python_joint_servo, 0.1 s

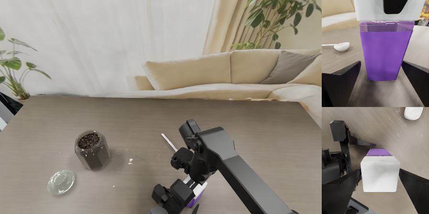R joints 22 109 97 -78 0 -25, 334 -90 121, 0 0 -100, 73 -69 0, 76. L joints -42 117 29 72 1 0, 323 -77 32, 70 -66 -27, -69 -73 0, 79. Camera 106 17 686, 72 2 -70, 5 -100 2
right.servo_j([0.380, 1.908, 1.695, -1.357, -0.002, -0.436])
right.gripper.move(0.076)
left.servo_j([-0.736, 2.044, 0.509, 1.260, 0.019, 0.004])
left.gripper.move(0.079)

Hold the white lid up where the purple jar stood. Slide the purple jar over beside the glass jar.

left.servo_j([-0.737, 2.082, 0.517, 1.310, 0.017, 0.003])
left.gripper.move(0.080)
